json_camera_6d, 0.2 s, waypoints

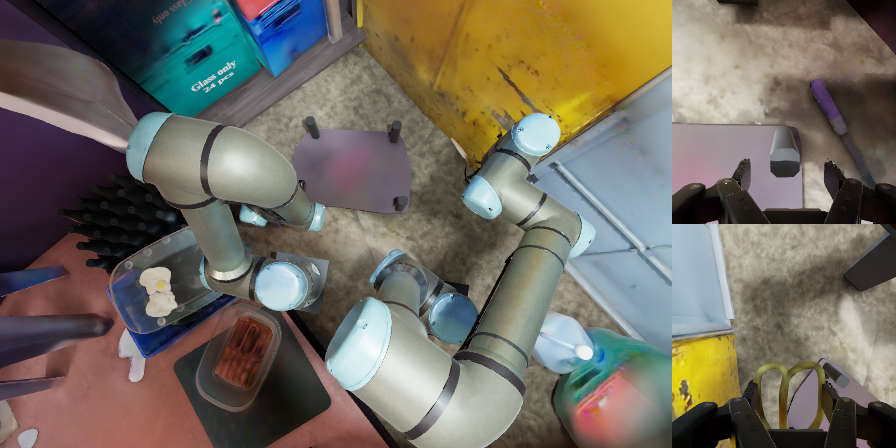R 378 -122 935, 9 12 99, -85 52 1, 60. L -162 -120 1233, 9 11 99, -99 -10 10, 72. Camera 1391, -9 -11 -99
{"right": {"position": [0.378, -0.122, 0.935], "rotation": [0.515, 0.845, -0.145, -0.853, 0.522, 0.014], "gripper": 0.060}, "left": {"position": [-0.162, -0.120, 1.233], "rotation": [-0.109, 0.989, -0.105, -0.990, -0.098, 0.102], "gripper": 0.072}}

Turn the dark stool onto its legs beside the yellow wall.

{"right": {"position": [0.384, -0.119, 0.930], "rotation": [0.506, 0.851, -0.144, -0.858, 0.513, 0.017], "gripper": 0.051}, "left": {"position": [-0.162, -0.120, 1.233], "rotation": [-0.109, 0.989, -0.104, -0.990, -0.098, 0.102], "gripper": 0.072}}
